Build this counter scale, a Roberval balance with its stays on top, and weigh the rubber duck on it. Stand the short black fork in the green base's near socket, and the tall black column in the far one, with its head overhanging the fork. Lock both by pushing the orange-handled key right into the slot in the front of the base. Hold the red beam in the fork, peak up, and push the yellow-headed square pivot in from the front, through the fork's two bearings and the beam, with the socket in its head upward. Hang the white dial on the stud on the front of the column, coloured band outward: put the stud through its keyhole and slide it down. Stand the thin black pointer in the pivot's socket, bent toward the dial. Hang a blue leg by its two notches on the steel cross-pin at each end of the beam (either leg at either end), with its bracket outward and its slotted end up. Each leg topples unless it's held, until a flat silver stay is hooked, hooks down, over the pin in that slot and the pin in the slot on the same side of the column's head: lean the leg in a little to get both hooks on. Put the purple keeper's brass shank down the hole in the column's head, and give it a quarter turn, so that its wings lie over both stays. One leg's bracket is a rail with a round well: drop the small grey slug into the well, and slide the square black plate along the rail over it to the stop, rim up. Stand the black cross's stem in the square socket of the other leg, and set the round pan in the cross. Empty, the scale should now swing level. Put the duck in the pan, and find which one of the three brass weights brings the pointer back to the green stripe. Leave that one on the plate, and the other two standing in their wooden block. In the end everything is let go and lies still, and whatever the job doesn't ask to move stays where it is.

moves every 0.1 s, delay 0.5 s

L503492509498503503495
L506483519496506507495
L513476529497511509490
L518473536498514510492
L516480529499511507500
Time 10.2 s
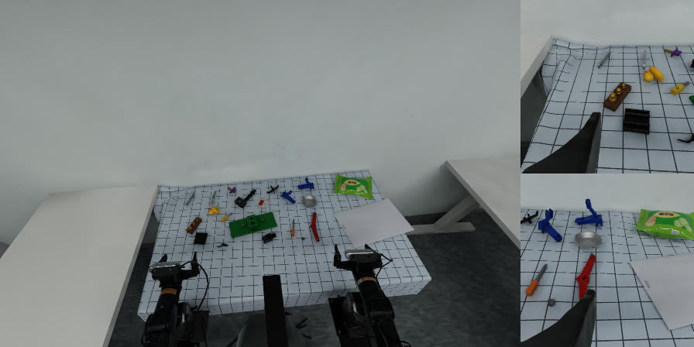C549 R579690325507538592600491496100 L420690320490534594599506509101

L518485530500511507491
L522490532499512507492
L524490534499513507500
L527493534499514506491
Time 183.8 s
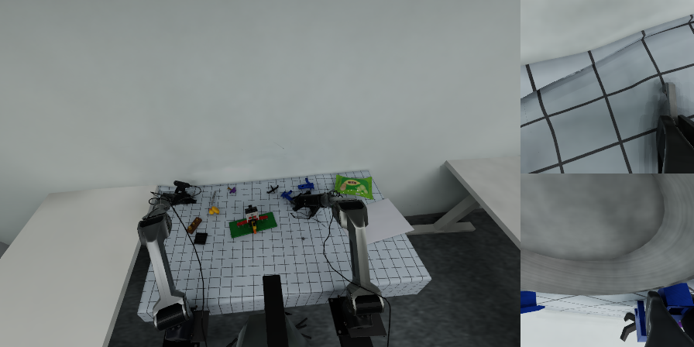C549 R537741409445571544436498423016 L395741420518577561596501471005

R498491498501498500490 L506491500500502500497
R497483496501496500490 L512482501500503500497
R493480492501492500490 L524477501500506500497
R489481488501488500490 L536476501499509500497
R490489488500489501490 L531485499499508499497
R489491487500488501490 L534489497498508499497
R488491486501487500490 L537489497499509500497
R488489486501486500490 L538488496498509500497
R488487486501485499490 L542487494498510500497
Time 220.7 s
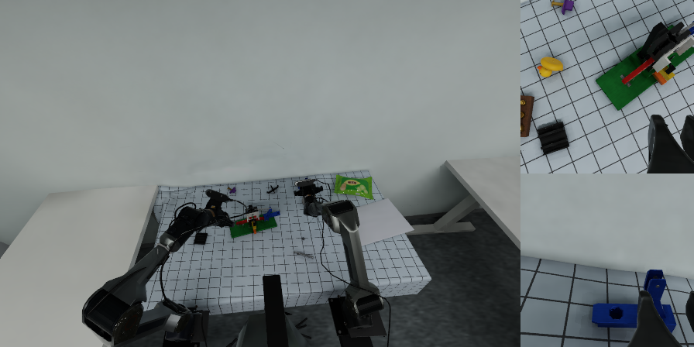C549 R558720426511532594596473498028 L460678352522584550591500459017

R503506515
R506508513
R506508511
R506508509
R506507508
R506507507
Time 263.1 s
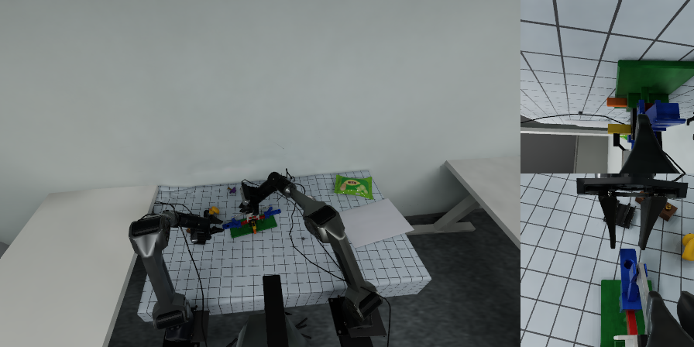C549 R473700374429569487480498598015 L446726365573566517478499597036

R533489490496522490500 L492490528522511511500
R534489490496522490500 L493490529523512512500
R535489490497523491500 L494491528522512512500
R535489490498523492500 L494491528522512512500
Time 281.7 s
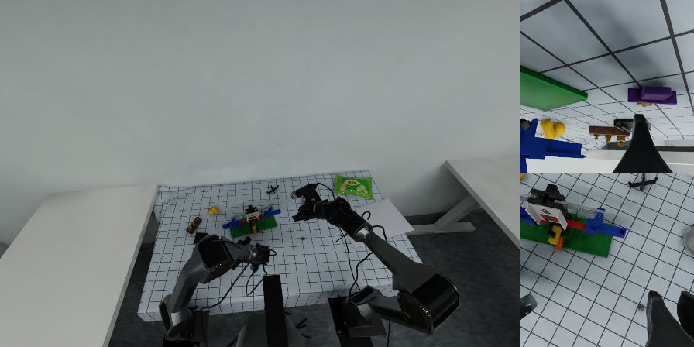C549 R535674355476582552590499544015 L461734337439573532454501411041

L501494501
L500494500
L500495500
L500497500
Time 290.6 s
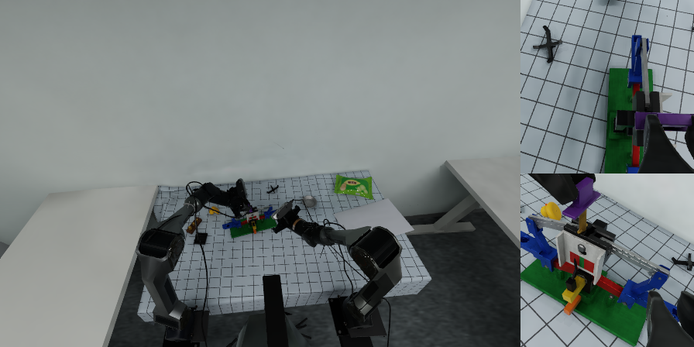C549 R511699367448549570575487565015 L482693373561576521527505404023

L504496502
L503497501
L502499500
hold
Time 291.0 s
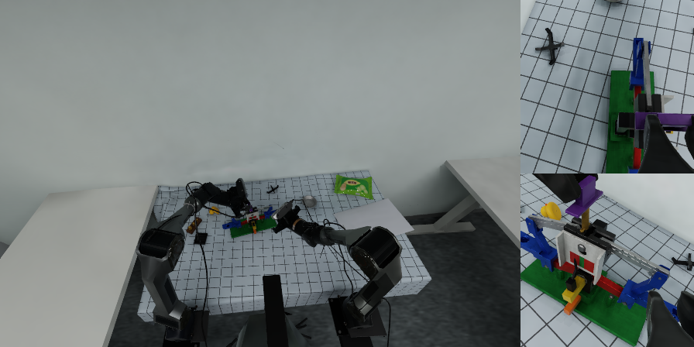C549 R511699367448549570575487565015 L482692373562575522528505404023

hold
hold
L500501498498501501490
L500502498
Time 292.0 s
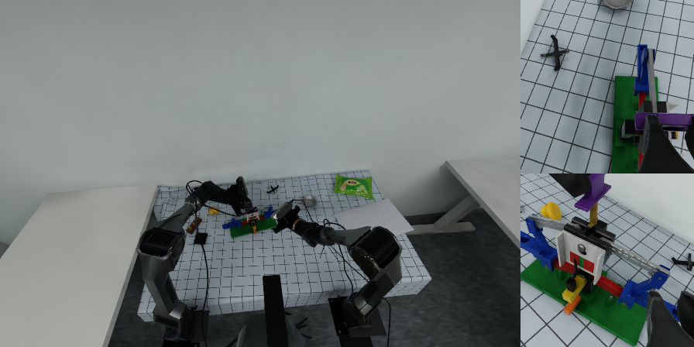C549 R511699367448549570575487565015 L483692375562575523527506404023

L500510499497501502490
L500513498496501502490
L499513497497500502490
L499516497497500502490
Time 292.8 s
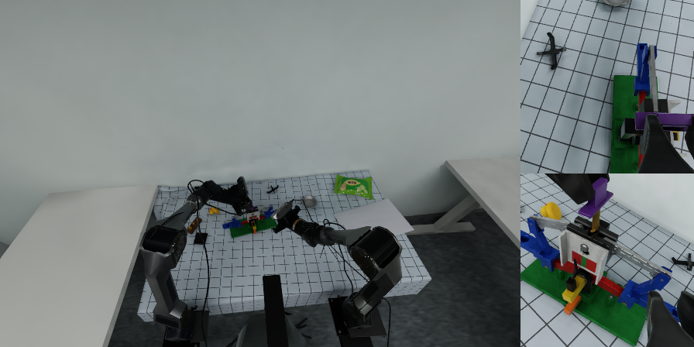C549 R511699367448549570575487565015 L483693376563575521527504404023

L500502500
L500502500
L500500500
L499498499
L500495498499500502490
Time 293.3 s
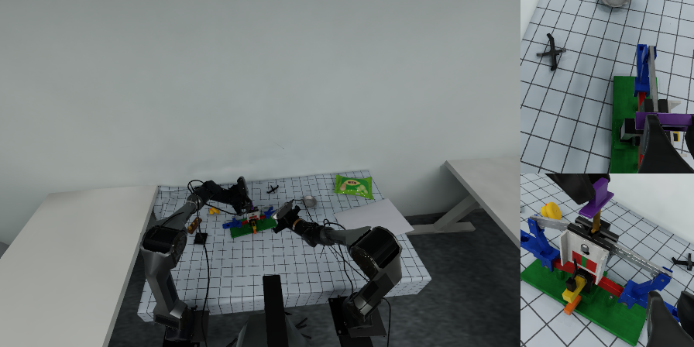C549 R511699367448549570575487565015 L484693376563575521527505404023

L501492497499500503490
L501495496498501504490
L502498495498501503490
L501500495498501502490
L501500495
L501500496
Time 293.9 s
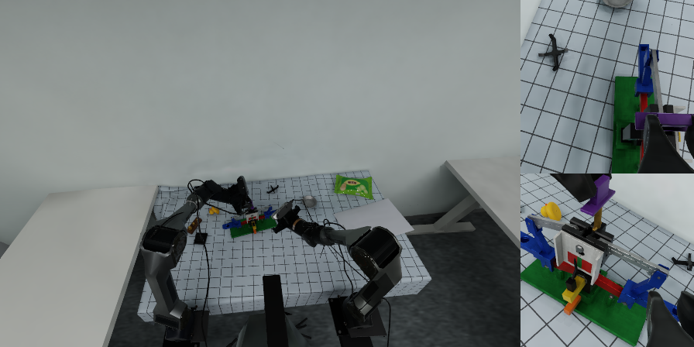C549 R511699367448549570575487565015 L484692377562576522528505404023

L501500496
L501499496
L500499497
L500499498
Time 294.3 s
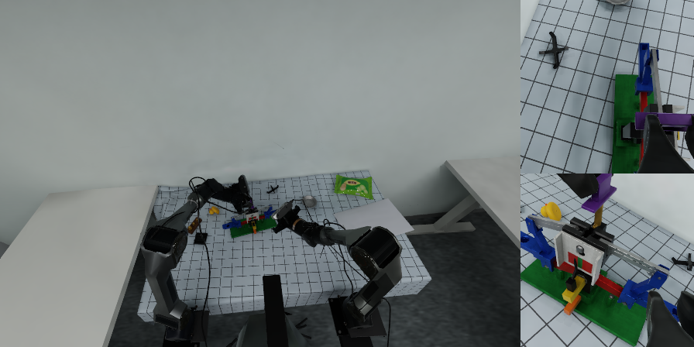C549 R511699367448549570575487565015 L484692376561577521527505404023

hold
hold
hold
hold
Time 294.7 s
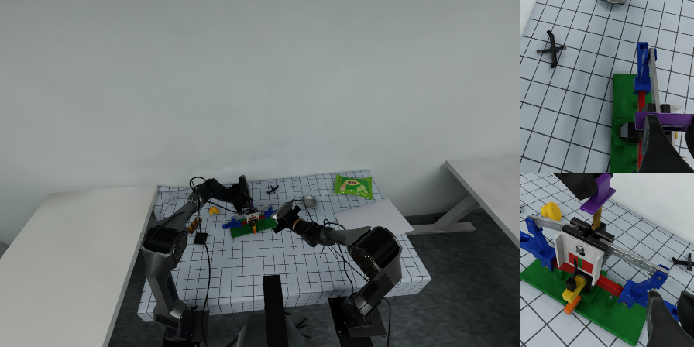C549 R511699367448549570575487565015 L484692376560577520527504404023

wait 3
L499500498
L498500497501501499490
L497501495502501499490
L496503495
L496504495502500498490
L496504496
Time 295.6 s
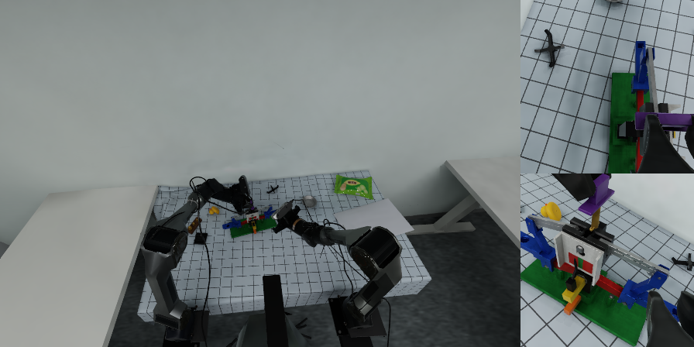C549 R511699367448549570575487565015 L484692375560577520527504404023

L496503499
L496503502
L496503504
L496503504
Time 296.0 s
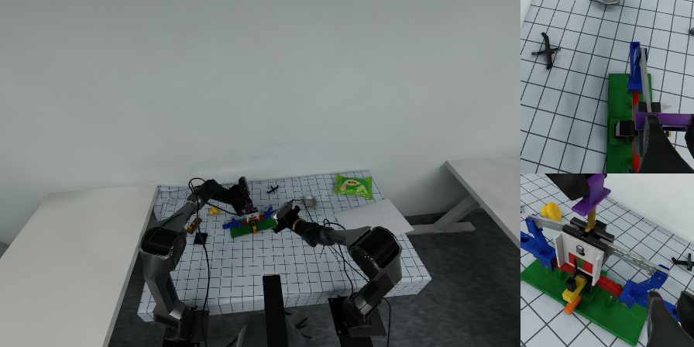C549 R511699367448549570575487565015 L484691373561577519524505403023

L496503503
L496503503
L497502503
L498501502
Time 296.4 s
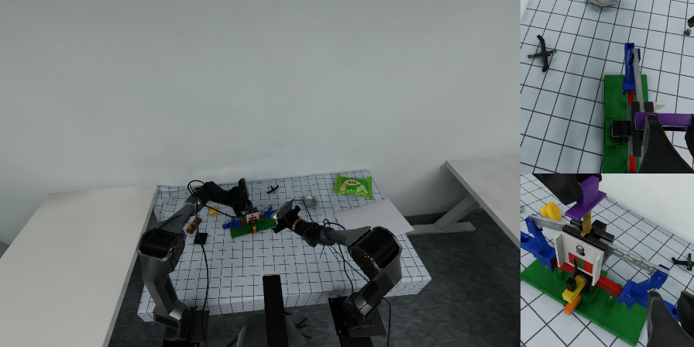C549 R511699367448549570575487565015 L484692372562576519523505403024

hold
hold
hold
hold
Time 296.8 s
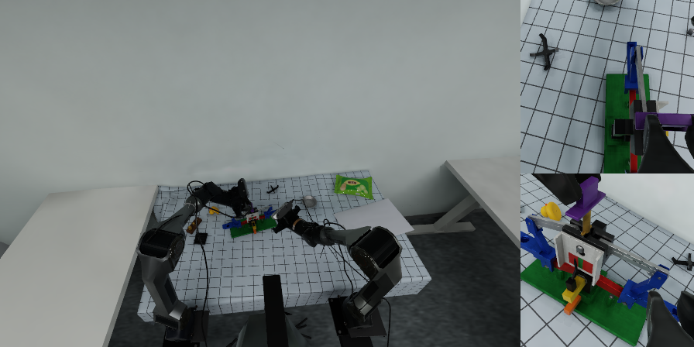C549 R511699367448549570575487565015 L483692372562576520525505403024

L499500501
L499500502501500500490
L499502502
L500504502
L500506501499500500490
L500508501
L500510502497500501490
L501512502497500501490
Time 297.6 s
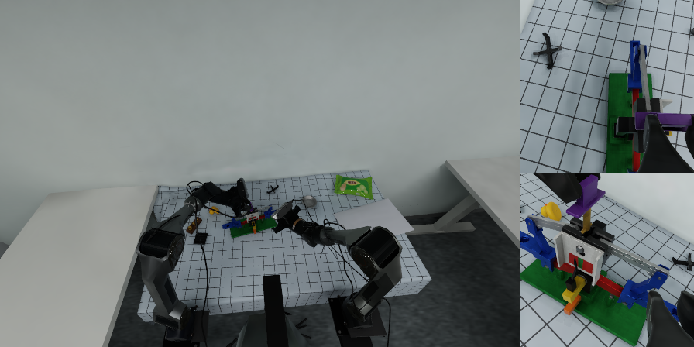C549 R511699367448549570575487565015 L483692373562575521525506403024

L501512502497500501490
L501512502
L501511501
L501511501
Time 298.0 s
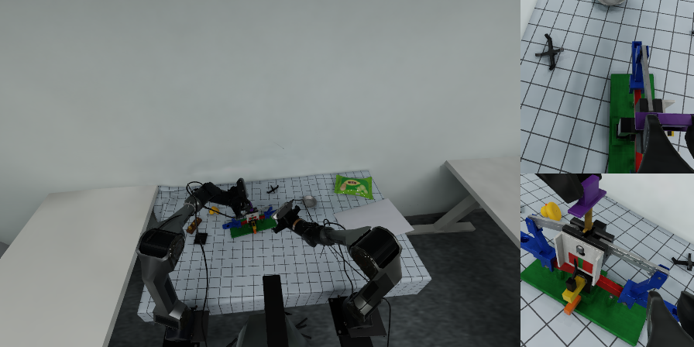C549 R511699367448549570575487565015 L483693373562575521525506403024

L501511501
L501511501
L501513500
L501513499
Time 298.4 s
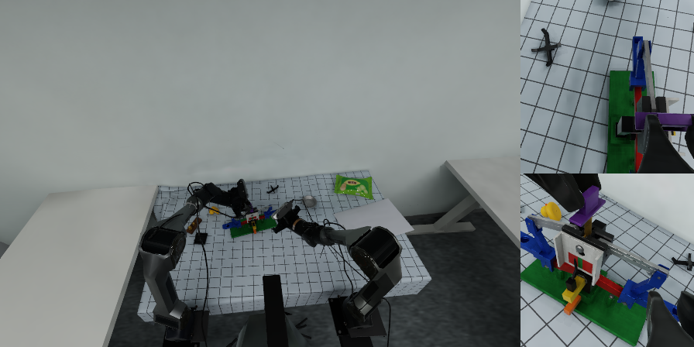C549 R511699367448549570575487565015 L483696374562576520526505403024

L501512499
L500513499
L500514499
L500513499
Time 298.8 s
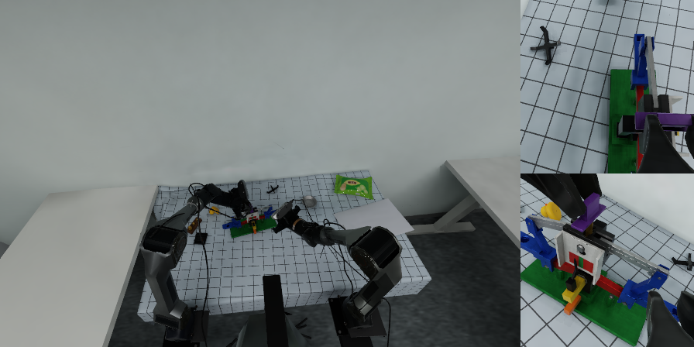C549 R511699367448549570575487565015 L483697374562576520525505403024

L500510499
L500507499
L500506499
L500506499
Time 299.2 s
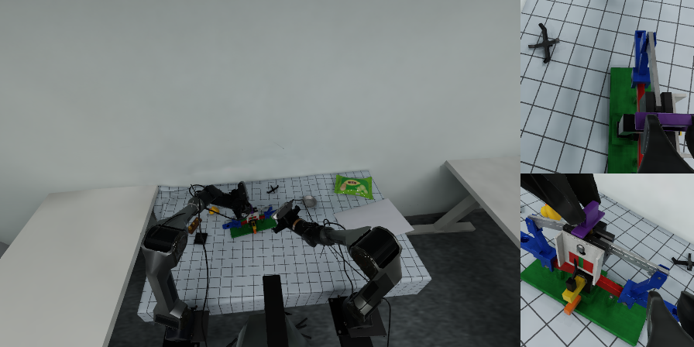C549 R511699367448549570575487565015 L483700374562576520525505403024

L500506499
L500505499
L500503499
L500502499
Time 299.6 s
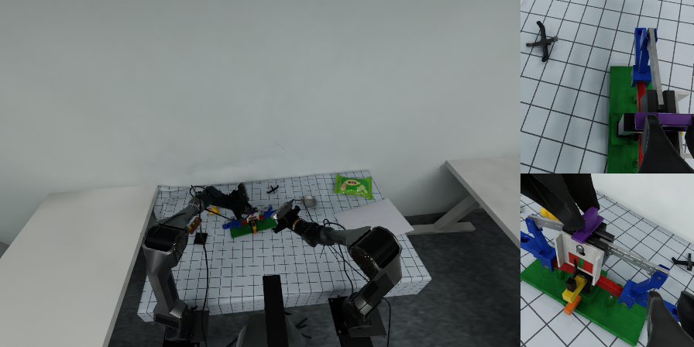C549 R511699367448549570575487565015 L483701374562576520525505403024

L500502499
L500502499
L500502499
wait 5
R511495500501500501500
R522489500501499502500
R531484499
R531481499
R526484499
R523488498
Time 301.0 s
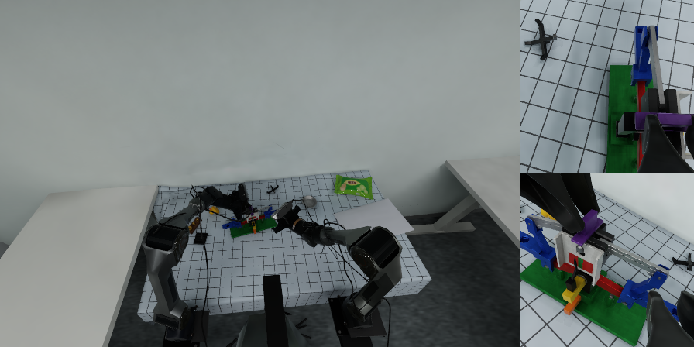C549 R512699367448550570575487565015 L483702374562576520525505403024

R521491498499500498500
R519494498
R516495499
R514496499
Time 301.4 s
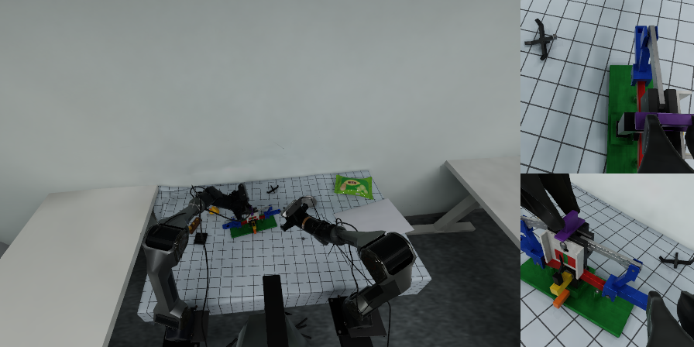C549 R522693368446547570575488565015 L483702374562576520525505403024

R513496499499502498500
R513496500
R513496500
R513496500
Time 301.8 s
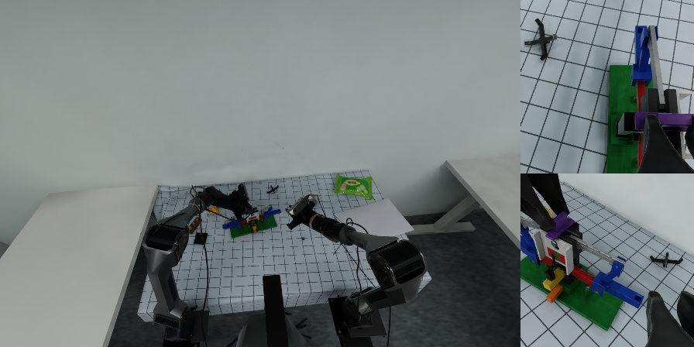C549 R526691368446548569574488566015 L483702374562576520525505403024

R510497500
R507498501
R505498501
R505498501
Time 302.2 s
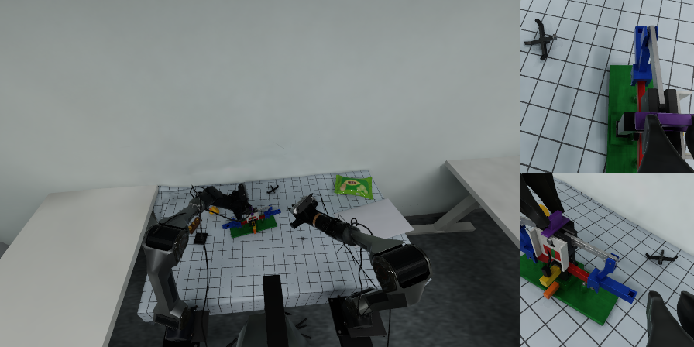C549 R529690368447549569574488566015 L483702374562576520525505403024

R505498501
R505498501
R504499501
R503500501
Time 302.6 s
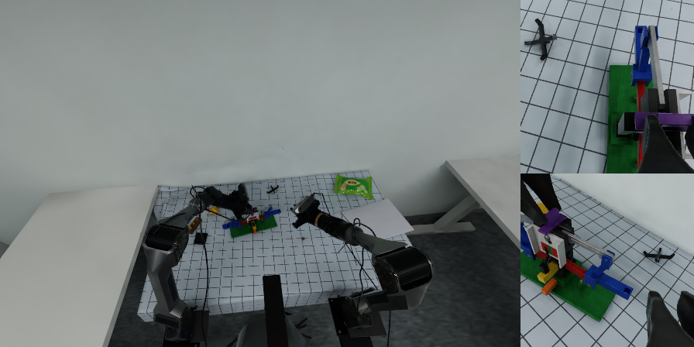C549 R530689368447549569574488566015 L483702374562576520525505403024

hold
hold
hold
hold
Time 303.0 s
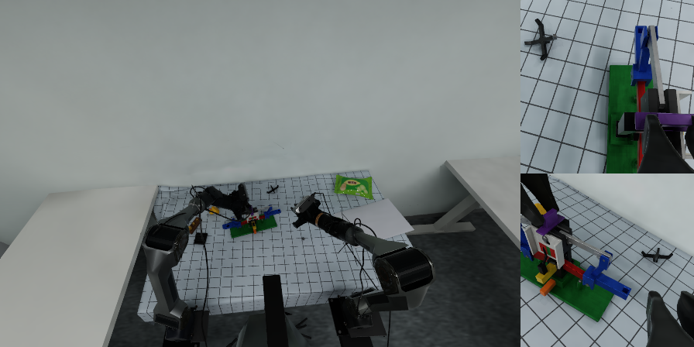C549 R531689368448549570575488565015 L483702374562576520525505403024

L501499500
L501499500499500500490
L500499500499495500490
L500499501499490500490
L499499501499486500490
L499499501500484500490
L499499500500483500490
L499499500500483499490
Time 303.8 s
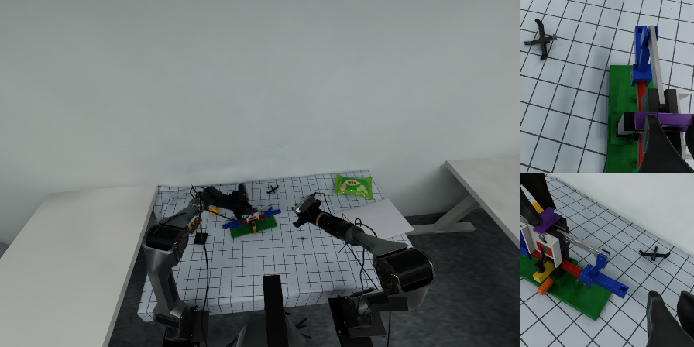C549 R531689368448549570575487565015 L483702374562576520526504403024

L499499500500483499490
L499499501500483499490
L499499501499483499490
L499499500500483499490
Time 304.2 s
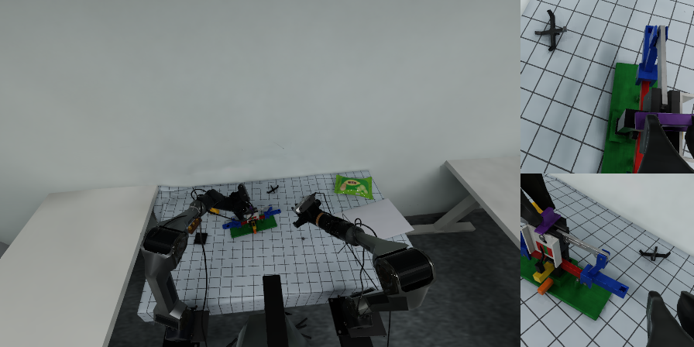C549 R531689368448549570575487565015 L483702374558576529540504408024

L499499500500483499490
L499499500500483499490
L499498500500483499490
L499498500500483499490
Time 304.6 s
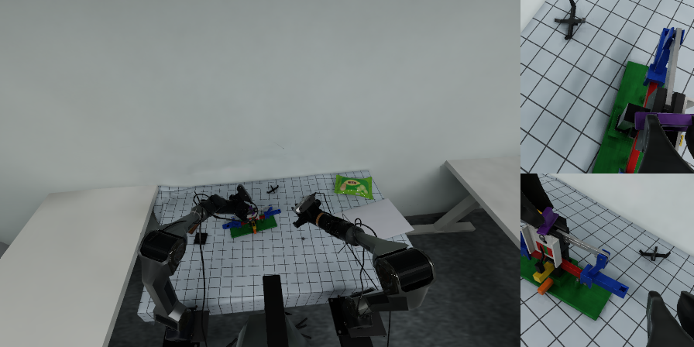C549 R531689368448549570575487565015 L483702374552576539557504418024

L500498500500483499490
L500498500500484498490
L500499499500484498490
L500499499500484498490
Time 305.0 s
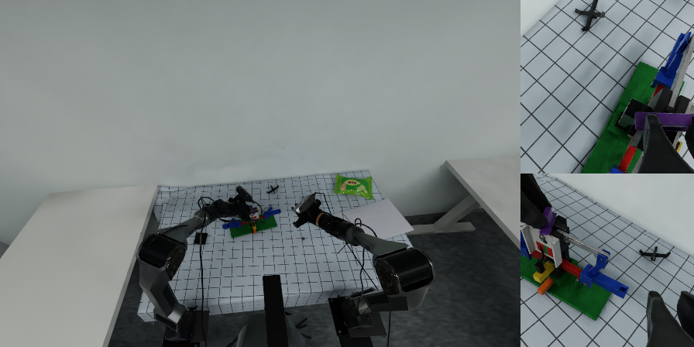C549 R531689368448549570575487565015 L483702374544576548571504429024

L500499498499483498490
L499499498499483499490
L499500498499483499490
L499500498499483499490
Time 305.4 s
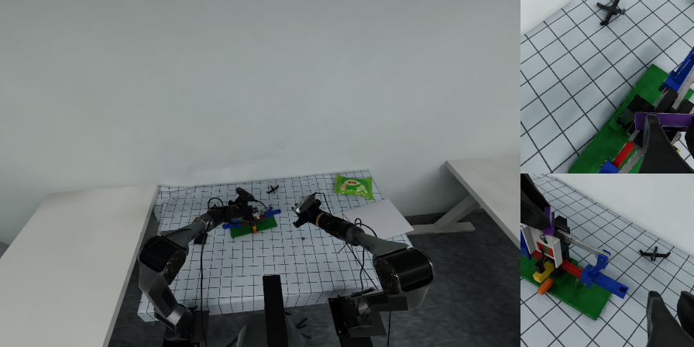C549 R531689368448549570575487565015 L483702374536575555581504441024

L499499499499482499490
L500499500499482499490
L500499500499481498490
L500499500499482498490
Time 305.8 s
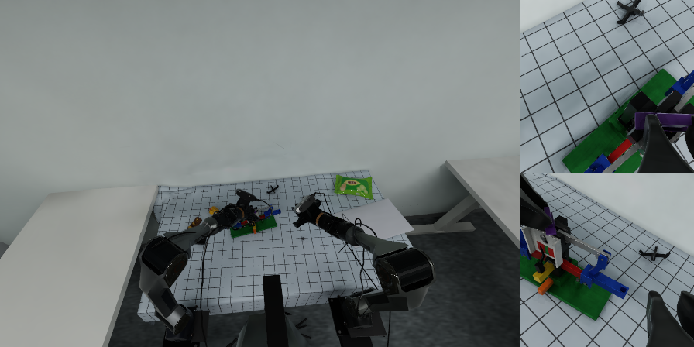C549 R531689368448549570575487565015 L484702374527575560589504455024

L500499500499482498490
L500499500499482498490
L500499499499481498490
L500499499500481498490
